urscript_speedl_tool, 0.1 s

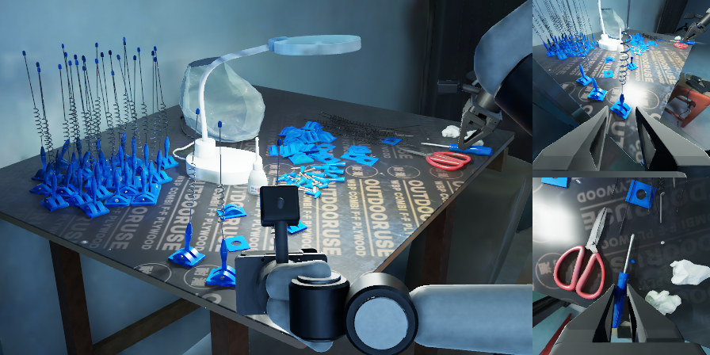R 411 463 1246, -39 91 11, 29 1 96, 18. L 9 416 676, -5 35 94, 100 -1 6, 41. Camera 486, 0 40 92, 100 1 0

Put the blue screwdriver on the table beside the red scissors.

speedl(in_tool([0.000, 0.000, 0.000, 0.00, 0.00, 0.00]), a=5) # right
rq_move(218) # right
speedl(in_tool([0.000, 0.000, 0.000, 0.00, 0.00, 0.00]), a=5) # left
rq_move(135) # left
